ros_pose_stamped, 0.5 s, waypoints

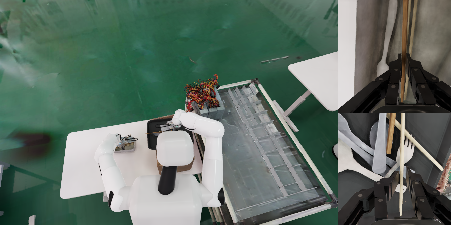R 534 -70 324, 33 4 -94, 92 22 33, 12. L 518 391 29, 26 7 -96, -92 -27 -27, 7. Camera -107 -27 1581, 52 0 -85, -3 -100 -2
right_pose: {position: {x: 0.5337, y: -0.0703, z: 0.3240}, orientation: {x: 0.612, y: 0.773, z: 0.120, w: 0.120}}
right_gripper: {position: 0.0118}
left_pose: {position: {x: 0.5185, y: 0.3909, z: 0.0293}, orientation: {x: -0.793, y: 0.594, z: -0.083, w: 0.106}}
left_gripper: {position: 0.0071}

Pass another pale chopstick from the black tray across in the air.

right_pose: {position: {x: 0.5335, y: -0.0697, z: 0.3239}, orientation: {x: 0.612, y: 0.772, z: 0.120, w: 0.121}}
right_gripper: {position: 0.0000}
left_pose: {position: {x: 0.5204, y: 0.3874, z: 0.0307}, orientation: {x: -0.795, y: 0.591, z: -0.083, w: 0.107}}
left_gripper: {position: 0.0189}
